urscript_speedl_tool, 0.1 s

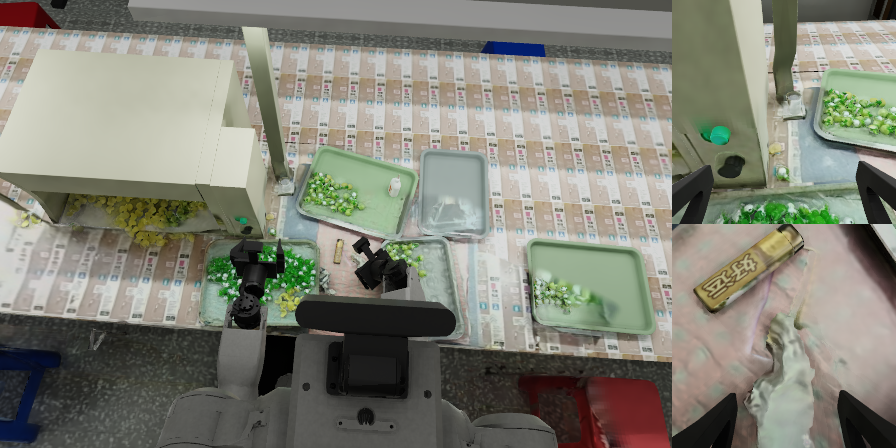R 108 1277 417, -35 85 39, 75 0 67, 61. L -178 1103 426, 6 31 95, 100 2 -7, 89. Camera 1297, 1 92 40, 100 -2 0

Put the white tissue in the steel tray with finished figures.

speedl(in_tool([-0.011, 0.003, 0.020, 0.00, 0.00, 0.00]), a=5) # right
rq_move(76) # right
speedl(in_tool([0.000, 0.000, 0.000, 0.00, 0.00, 0.00]), a=5) # left
rq_move(2) # left
